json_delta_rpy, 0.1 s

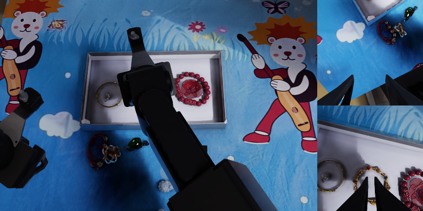R 643 22 40, 50 14 -85, 29 -96 2, 10. L 450 201 119, 22 -12 -97, -49 -87 0, 52. Camera 292 -60 681, 42 7 -90, 6 -100 -5

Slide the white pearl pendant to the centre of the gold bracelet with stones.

{"right": {"position": {"x": -2.4, "y": -0.7, "z": 0.2}, "rotation": {"roll": -0.3, "pitch": 0.2, "yaw": -2.0}, "grip": 0.23}}
